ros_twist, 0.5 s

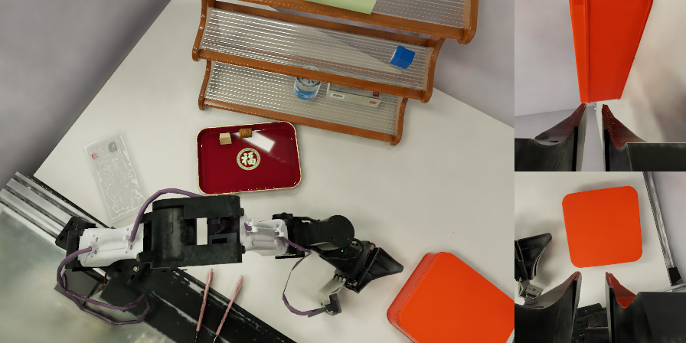R 222 -370 321, 63 -18 -76, -29 -96 -1, 22. L 284 -248 52, -5 -98 -18, -3 19 -98, 15. Camera 150 -2 761, 23 14 -96, 51 -86 0

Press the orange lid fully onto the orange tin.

right_twist: {linear: {x: 0.033, y: -0.017, z: -0.138}, angular: {x: 0.12, y: 0.35, z: -0.06}}
right_gripper: {position: 0.022}
left_twist: {linear: {x: 0.015, y: 0.090, z: 0.075}, angular: {x: -0.01, y: -0.01, z: 0.00}}
left_gripper: {position: 0.086}
